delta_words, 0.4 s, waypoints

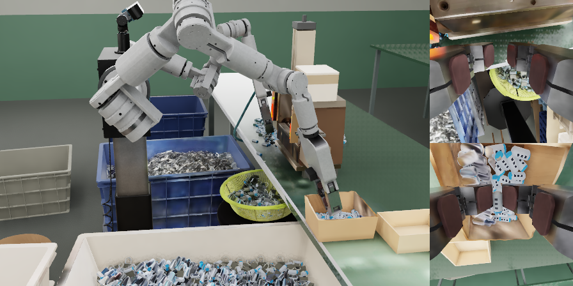R 367 707 1317, 32 94 13, -14 -8 99, 17. L 233 640 1905, 25 96 -14, -6 -13 -99, 33. Camera 769, 0 34 94, 100 0 0

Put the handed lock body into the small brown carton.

R tipright 1 open 20 L right 0 tipaway 0 open 1
